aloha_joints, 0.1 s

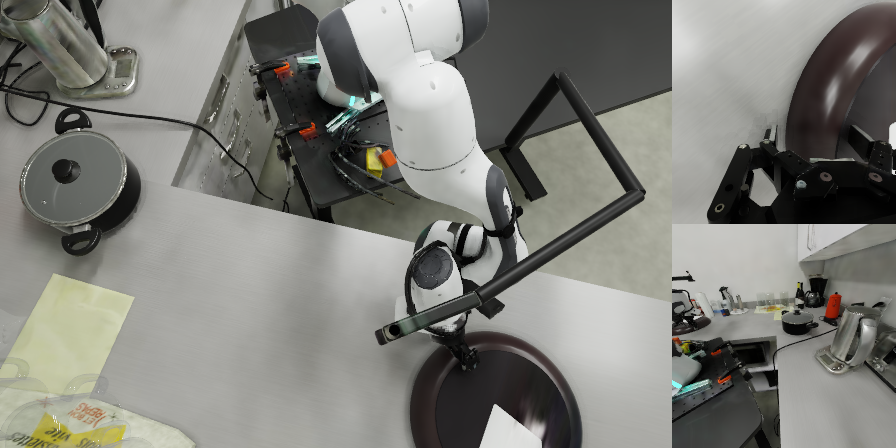R joints 76 50 13 -108 38 180 27, 697 -44 34, 42 13 -90, 85 28 44, 85. Camera 639 -290 1005, -30 13 -95, 38 92 0
[1.326, 0.864, 0.233, -1.882, 0.656, 3.139, 0.470, 0.97]

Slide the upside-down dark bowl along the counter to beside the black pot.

[1.427, 0.857, 0.131, -1.841, 0.673, 3.087, 0.585, 1.00]
